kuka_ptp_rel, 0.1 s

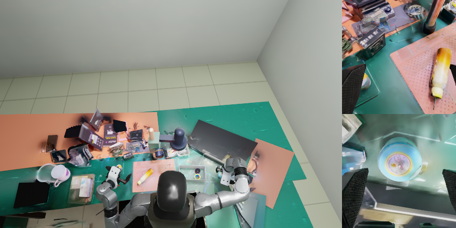R joints -72 -88 78 20 -40 -71 33, 214 -306 72, -2 0 -100, 25 97 -1, 70. L joints 22 39 72 -48 -21 71 -79, 163 275 166, 75 -33 -58, -38 -93 4, 82. Camera -91 17 1199, 53 2 -85, 7 -100 2

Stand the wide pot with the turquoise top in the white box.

R: PTP_REL {A1 -0.04, A2 -0.10, A3 0.06, A4 -0.26, A5 0.26, A6 0.06, A7 0.23}
R: GRIP(70.0)
